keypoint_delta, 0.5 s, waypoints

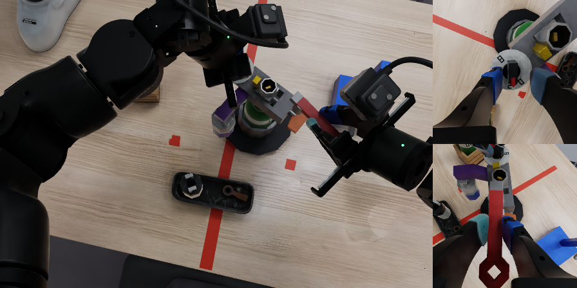R 135 568 144, -50 69 52, 72 0 70, 14. L 31 617 241, 32 95 5, 19 -1 -98, 23. Camera 821, 0 98 19, 100 0 0

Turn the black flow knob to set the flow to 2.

R500500500510500510490500490 L501500502493502523501502477
